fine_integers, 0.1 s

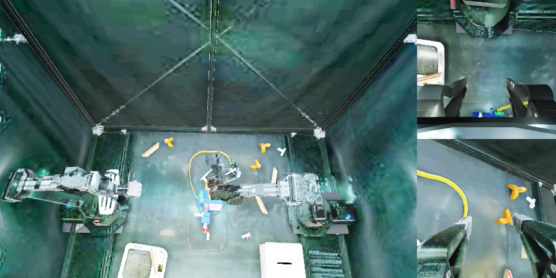R 179 -88 152, 76 -34 -56, 3 -84 55, 46. L 2 336 276, 1 -9 -100, 100 2 1, 51. Camera -226 20 1231, 44 -2 -90, 1 -100 2
17943,-8771,15197,23688,3633,10801,4560,223,33608,27628,21538,21875,-811,5126

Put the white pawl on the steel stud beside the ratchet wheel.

20867,-11222,15864,23676,4109,8682,4528,214,33612,27625,21526,21883,-818,5216
